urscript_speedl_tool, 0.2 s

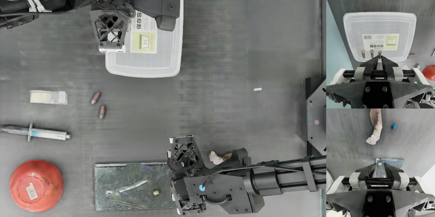R 103 834 -123, -2 100 -1, 10 -1 -99, 23. L -24 759 183, 13 99 -2, -4 -1 -100, 8. Camera 859, 8 100 1, 100 -8 0

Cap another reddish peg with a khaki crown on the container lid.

speedl(in_tool([0.001, -0.002, -0.003, 0.00, 0.00, 0.00]), a=5) # right
rq_move(161) # right
speedl(in_tool([0.001, 0.000, 0.007, 0.01, -0.04, 0.00]), a=5) # left
rq_move(255) # left
